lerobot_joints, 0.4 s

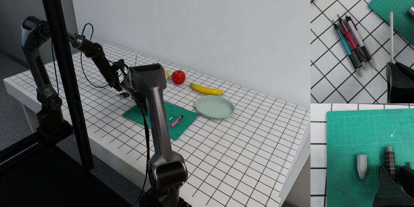R joints 58 125 -84 -42 44 86, 336 47 19, 55 0 -84, 1 -100 0, 26. L joints -4 87 -44 -28 33 61, 314 223 76, 34 -31 -89, -68 -74 0, 3. Camera -351 -530 668, 64 51 -56, 63 -78 1
{"right_j1.pos": 57.9, "right_j2.pos": 125.1, "right_j3.pos": -84.2, "right_j4.pos": -41.8, "right_j5.pos": 44.4, "right_j6.pos": 86.3, "right_grip.pos": 26, "left_j1.pos": -3.6, "left_j2.pos": 87.0, "left_j3.pos": -44.0, "left_j4.pos": -27.9, "left_j5.pos": 33.1, "left_j6.pos": 61.2, "left_grip.pos": 3}

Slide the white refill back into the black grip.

{"right_j1.pos": 57.9, "right_j2.pos": 125.1, "right_j3.pos": -84.0, "right_j4.pos": -43.0, "right_j5.pos": 43.9, "right_j6.pos": 87.1, "right_grip.pos": 0, "left_j1.pos": -3.6, "left_j2.pos": 87.0, "left_j3.pos": -44.0, "left_j4.pos": -27.9, "left_j5.pos": 33.1, "left_j6.pos": 61.2, "left_grip.pos": 0}
